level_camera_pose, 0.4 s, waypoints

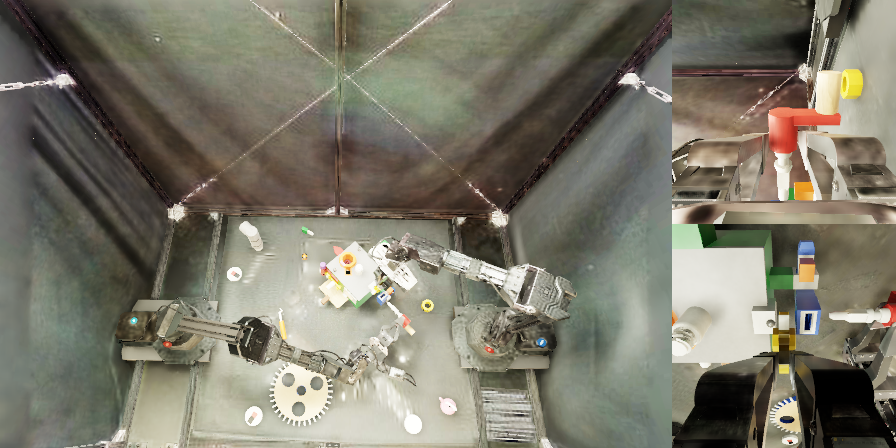R 138 1083 339, -20 97 -17, 66 0 -75, 7. L 203 1152 247, 75 0 67, 0 100 1, 21. Camera 1250, 1 90 44, 100 -1 0
R535771335480597483566500425007 L551788312575500567500600501021

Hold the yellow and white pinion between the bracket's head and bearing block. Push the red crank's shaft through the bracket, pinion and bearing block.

R536773334481597483566499425000 L551788312575500566500600501000
